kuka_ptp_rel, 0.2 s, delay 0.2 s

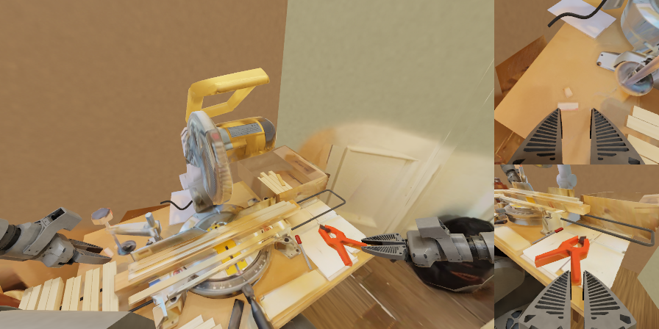R joints -45 -75 -67 -56 62 36 66, 300 -355 40, 35 78 -52, 91 -41 1, 22. L joints 126 73 -40 -93 -38 30 -47, 239 517 35, 39 -27 -88, -55 -84 2, 53. Base. Camera -123 32 636, 83 3 -55, 3 -100 0

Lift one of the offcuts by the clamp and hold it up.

R: PTP_REL {A1 0.00, A2 0.19, A3 0.00, A4 0.36, A5 0.00, A6 0.24, A7 0.19}
R: GRIP(43.4)
L: PTP_REL {A1 0.00, A2 0.01, A3 -0.11, A4 -0.13, A5 0.00, A6 0.00, A7 0.12}
L: GRIP(53.9)
